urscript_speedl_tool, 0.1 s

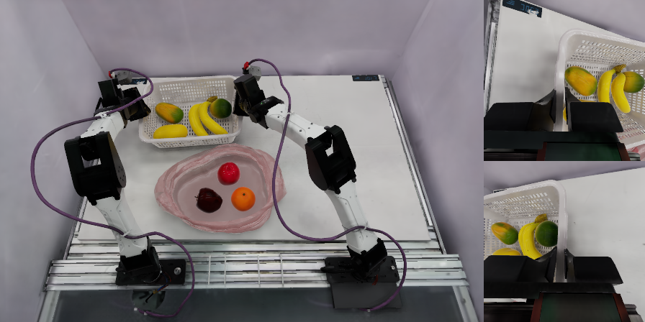R -41 842 719, -28 57 78, 94 31 12, 14. L -371 848 716, 10 60 79, 96 -27 8, 14. Camera 958, -3 86 51, 100 3 0

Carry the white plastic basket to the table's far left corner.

speedl(in_tool([0.007, 0.000, -0.003, 0.03, 0.03, -0.05]), a=5) # right
rq_move(255) # right
speedl(in_tool([0.006, -0.003, -0.003, 0.02, 0.06, -0.03]), a=5) # left
rq_move(255) # left
